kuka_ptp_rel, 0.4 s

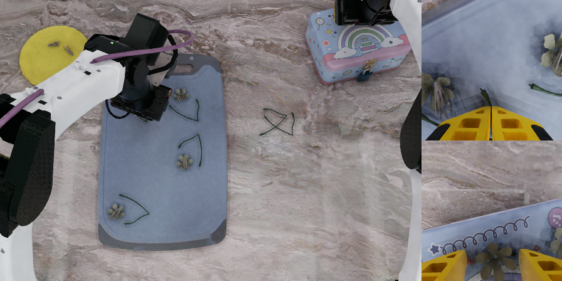R joints 3 138 125 -54 0 1, 563 -273 91, 40 2 -92, 5 -100 0, 43. L joints -24 121 86 -45 0 -2, 396 130 21, 15 -7 -99, -38 -93 0, 1. Camera -1 -10 871, 36 2 -93, 1 -100 -2

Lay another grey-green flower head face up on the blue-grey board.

R: GRIP(29.2)
L: PTP_REL {A1 -0.01, A2 -0.82, A3 0.73, A4 -1.55, A5 -0.03, A6 -0.03}
L: GRIP(14.2)
